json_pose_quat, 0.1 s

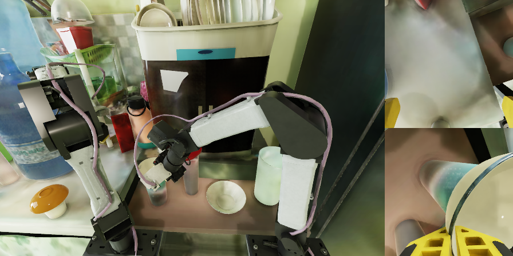R 189 141 171, 27 42 -86, 47 72 50, 3. L 254 405 290, 24 -9 -97, -35 -94 0, 94. Camera -247 -6 633, 85 8 -52, 7 -100 -4
{"right": {"position": [0.189, 0.141, 0.171], "rotation": [0.072, 0.276, 0.925, 0.251], "gripper": 0.003}, "left": {"position": [0.254, 0.405, 0.290], "rotation": [0.025, 0.976, -0.177, 0.128], "gripper": 0.094}}

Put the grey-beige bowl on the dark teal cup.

{"right": {"position": [0.186, 0.136, 0.173], "rotation": [0.073, 0.276, 0.928, 0.238], "gripper": 0.000}, "left": {"position": [0.254, 0.405, 0.289], "rotation": [0.026, 0.975, -0.177, 0.129]}}
